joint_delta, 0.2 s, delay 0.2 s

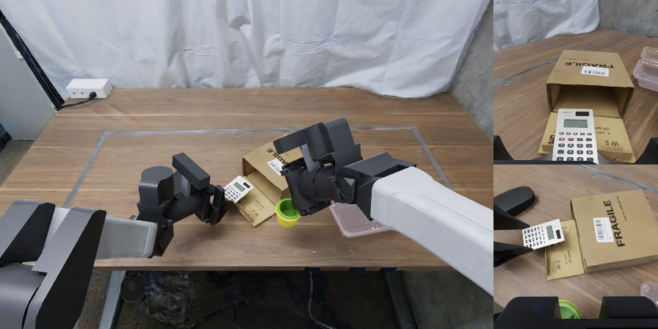R joints 24 91 72 -29 -3 -3, 367 -81 132, 57 31 -76, 47 -88 0, 9. L joints -9 109 48 41 36 12, 444 85 58, 66 -70 -28, -73 -68 0, 52. Camera 9 21 638, 69 1 -73, 0 -100 -1

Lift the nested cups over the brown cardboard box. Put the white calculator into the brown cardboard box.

R523497513494508512494 L500500500500500500494
